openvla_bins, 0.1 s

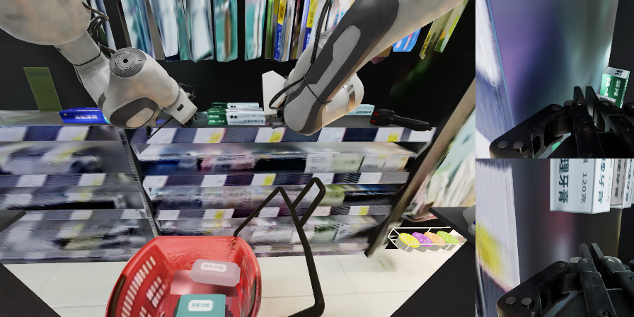R 154 -174 669, -12 17 98, -1 -98 17, 7. L -175 -169 669, 13 6 99, 0 -100 6, 8. Camera 198, 1 -88 -47

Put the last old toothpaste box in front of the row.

126 122 141 128 128 128 23 130 121 142 128 128 128 23
